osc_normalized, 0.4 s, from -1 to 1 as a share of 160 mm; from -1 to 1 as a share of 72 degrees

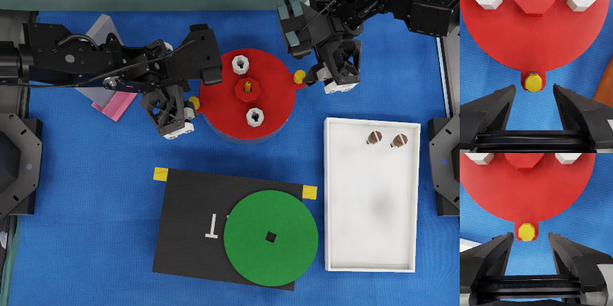R 158 -121 125, -8 37 -92, 97 25 2, 39. L 99 78 117, 9 -36 -93, -96 -27 1, 41. Camera -141 -7 792, 21 2 -98, 1 -100 -2

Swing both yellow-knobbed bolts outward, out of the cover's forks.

[-0.006, 0.027, -0.061, 0.000, 0.000, 0.000, -0.16, 0.005, -0.036, -0.050, 0.000, 0.000, 0.000, -0.20]
